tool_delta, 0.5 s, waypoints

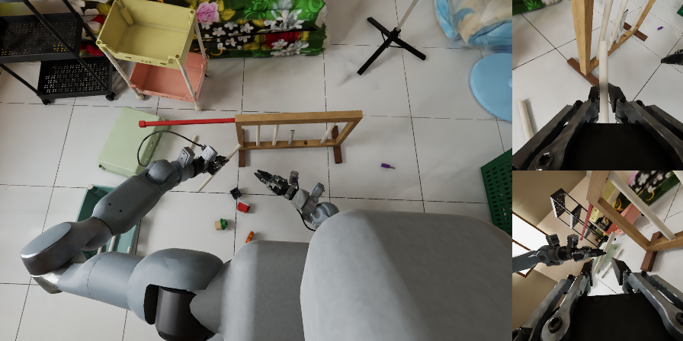R 11 1017 281, -84 0 54, 34 76 55, 33. L -116 1042 345, 60 68 41, 67 -16 -73, 15. Camera 1201, 0 96 28, 100 0 0

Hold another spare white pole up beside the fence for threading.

R500500500500500500501 L588570516473521515485
